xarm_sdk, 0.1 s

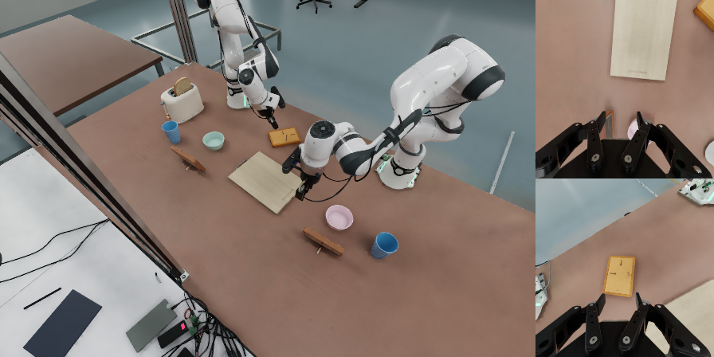R 180 -110 170, -40 12 -91, 50 86 -11, 65. L 473 262 204, -2 -6 -100, -100 -2 2, 66. Camera 1017 493 1056, -48 -37 -80, -60 80 -1
right.set_servo_cartesian([180.1, -109.6, 170.4, -173.4, -23.6, 147.1])
right.set_gripper_position(621)
left.set_servo_cartesian([472.7, 262.1, 203.5, 178.7, -3.5, -89.1])
left.set_gripper_position(634)

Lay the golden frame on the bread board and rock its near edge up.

right.set_servo_cartesian([169.5, -89.8, 144.9, -177.7, -19.2, 152.5])
right.set_gripper_position(615)
left.set_servo_cartesian([472.8, 262.1, 203.7, 178.6, -3.5, -89.0])
left.set_gripper_position(630)
